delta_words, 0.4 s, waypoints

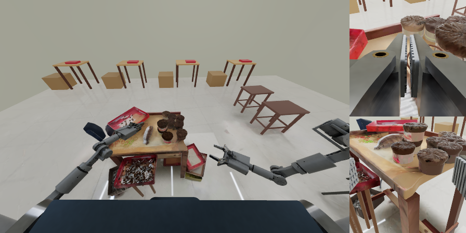R 246 586 338, -81 14 57, 57 0 82, 78. L -264 565 559, 43 32 84, 89 0 -46, 2. Base. Camera 745, 0 66 75, 100 0 0

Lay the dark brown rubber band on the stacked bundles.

R tipaway 0 open 2 L right 59 down 24 away 32 tipnear 1 ccw 1 close 2 B500500501
